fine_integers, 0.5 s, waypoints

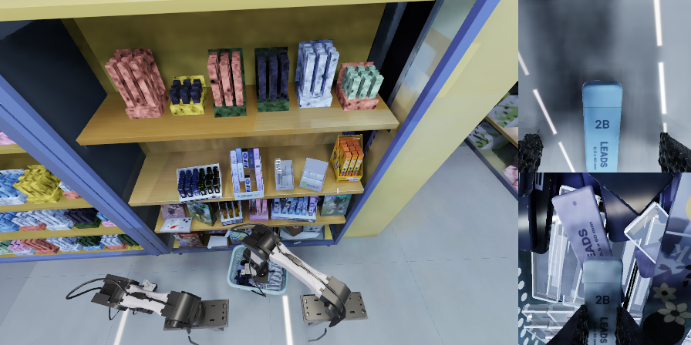R 197 8 56, -11 0 -99, 98 -18 -11, 19. L 100 606 15, -1 -1 -100, -22 -97 1, 74. Camera -103 1 1325, 63 -1 -78, -4 -100 -3
19652,796,5628,-23562,-19577,1280,1889,9998,60572,1484,31089,-3494,-131,7443

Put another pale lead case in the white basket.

19573,460,5629,-23615,-19614,1363,40,10101,60536,1374,31214,-3546,-27,4123
